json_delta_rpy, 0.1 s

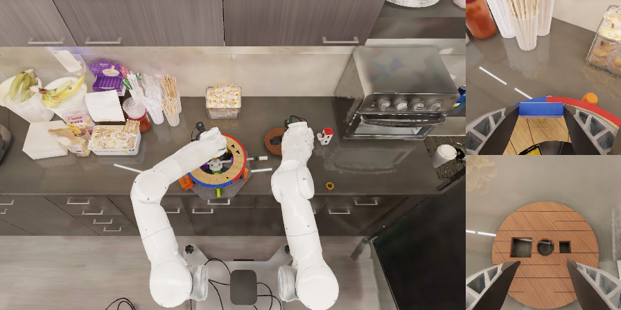R 671 -206 74, 49 8 -87, 15 -99 -1, 51. L 649 193 126, 59 34 -73, 51 -86 1, 46. Camera -111 26 1234, 51 1 -86, 1 -100 -1

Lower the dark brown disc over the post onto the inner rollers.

{"right": {"grip": 0.67}, "left": {"position": {"x": 0.0, "y": -0.3, "z": 0.0}, "rotation": {"roll": 0.1, "pitch": 0.4, "yaw": -4.0}, "grip": 0.00}}
